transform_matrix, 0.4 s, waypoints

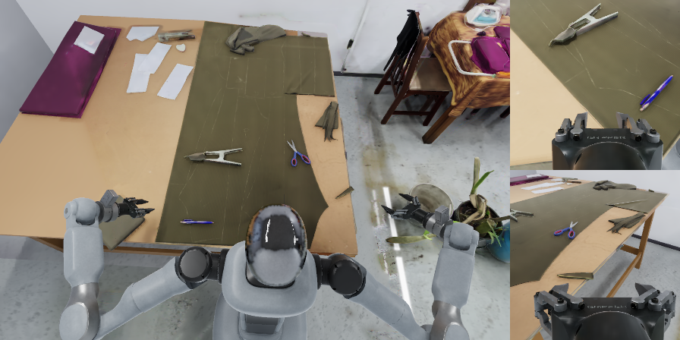R 361 -521 149, 71 49 -51, 57 -82 0, 102. L 285 513 124, 47 -42 -78, -67 -74 0, 47. Camera -182 39 1267, 51 2 -86, 5 -100 1
right matrix: 0.422 0.569 0.706 0.361 0.294 -0.822 0.487 -0.521 0.858 0.002 -0.514 0.149; gripper: 0.102
left matrix: 0.575 -0.672 0.466 0.285 -0.524 -0.740 -0.421 0.513 0.628 -0.002 -0.778 0.124; gripper: 0.047

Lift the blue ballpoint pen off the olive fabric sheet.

right matrix: 0.314 0.668 0.674 0.436 0.283 -0.744 0.606 -0.433 0.906 0.000 -0.422 0.118
left matrix: 0.355 -0.921 0.158 0.274 -0.839 -0.389 -0.380 0.406 0.412 0.002 -0.911 0.078; gripper: 0.046
